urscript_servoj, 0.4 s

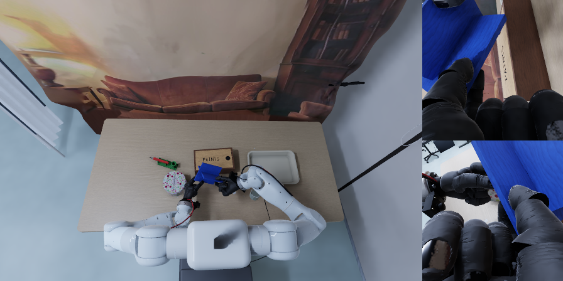R joints -71 -44 49 -114 159 22 -68, 355 -14 179, 74 62 -28, 62 -46 63, 6, tips 15 -139 183, 9 -156 184, -6 -135 119, 4 -134 105, 26 -135 103. L joints 71 -40 -6 -111 -32 -16 65, 366 62 160, 53 -73 43, 81 28 -52, 6, tips 25 143 185, 23 161 180, -2 143 106, 14 142 90, 39 133 86. Camera -103 27 1410, 50 -2 -87, -4 -100 0
servoj([-1.2451, -0.7654, 0.8602, -1.9849, 2.7830, 0.3849, -1.1823]) # right
rq_move(237) # right
set_thumb([0.015, -0.139, 0.183]) # right
set_index([0.009, -0.156, 0.184]) # right
set_middle([-0.006, -0.135, 0.119]) # right
set_ring([0.004, -0.134, 0.105]) # right
set_little([0.026, -0.135, 0.103]) # right
servoj([1.2418, -0.6922, -0.1075, -1.9458, -0.5628, -0.2850, 1.1279]) # left
rq_move(240) # left
set_thumb([0.025, 0.143, 0.185]) # left
set_index([0.023, 0.161, 0.180]) # left
set_middle([-0.002, 0.143, 0.106]) # left
set_ring([0.014, 0.142, 0.090]) # left
set_little([0.039, 0.133, 0.086]) # left

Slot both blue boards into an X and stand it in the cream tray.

servoj([-1.2308, -0.7842, 0.8526, -1.9974, 2.7805, 0.3601, -1.1983]) # right
rq_move(255) # right
set_middle([-0.006, -0.136, 0.119]) # right
servoj([1.2456, -0.7224, -0.1039, -1.9222, -0.5565, -0.2816, 1.1362]) # left
rq_move(255) # left
set_thumb([0.024, 0.144, 0.185]) # left
set_index([0.023, 0.161, 0.181]) # left
